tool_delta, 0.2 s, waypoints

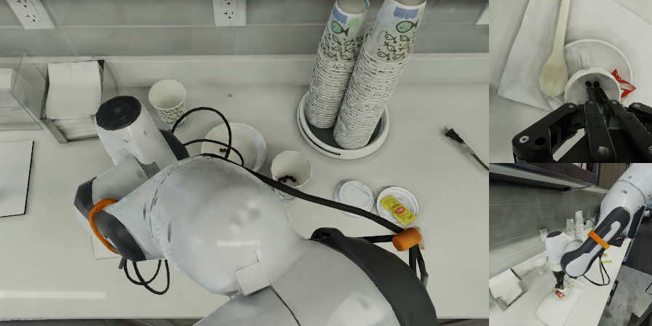R -195 840 334, 0 100 0, -83 0 -56, 8. Camera 893, -1 89 45, 100 1 0

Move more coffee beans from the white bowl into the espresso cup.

R506498492501500497492
